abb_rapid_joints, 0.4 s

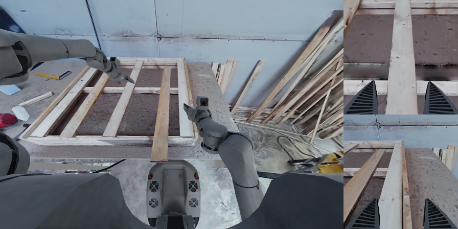R joints -78 -7 -23 -155 19 -63 -40, 471 -112 196, 85 0 -52, -1 -100 -1, 94. L joints -45 50 119 -62 -113 35 9, 759 394 155, 55 -1 -83, -1 -100 0, 108. Base. Head 0 54. Camera 58 23 667, 59 -1 -81, 0 -100 0
T_ROB_R: MoveAbsJ [-78.5,-7.3,-23.0,-154.6,18.9,-62.8,-39.8], vmax, fine, tool0;
T_ROB_R: g_MoveTo 94.0;
T_ROB_L: MoveAbsJ [-44.6,49.7,118.8,-61.8,-113.1,35.2,8.8], vmax, fine, tool0;
T_ROB_L: g_MoveTo 107.5;
Set_base [0.0,0.0,0.0];
Set_head [0.0,54.1];

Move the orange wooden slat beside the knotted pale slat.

T_ROB_R: g_MoveTo 94.3;
T_ROB_L: MoveAbsJ [-47.7,46.0,122.9,-70.9,-120.5,26.9,15.1], vmax, fine, tool0;
T_ROB_L: g_MoveTo 108.7;
Set_head [0.0,54.0];
